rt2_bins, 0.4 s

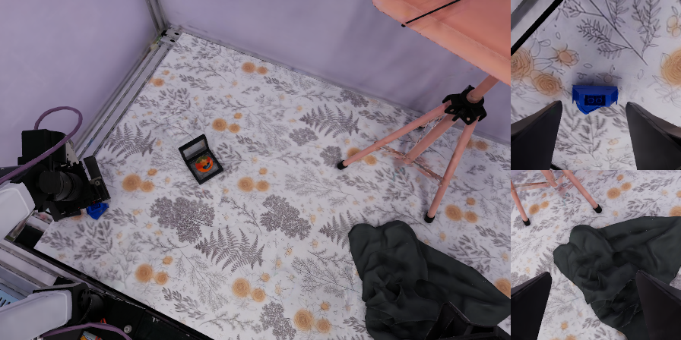R 253 -295 251, 92 -11 -38, -21 -94 -25, 84. L 196 434 36, 21 25 -94, 76 -64 0, 63. Camera 152 1 760, 35 16 -92, 41 -91 0

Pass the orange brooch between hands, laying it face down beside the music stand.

0 128 128 128 128 128 128 0 154 92 146 147 108 122 62
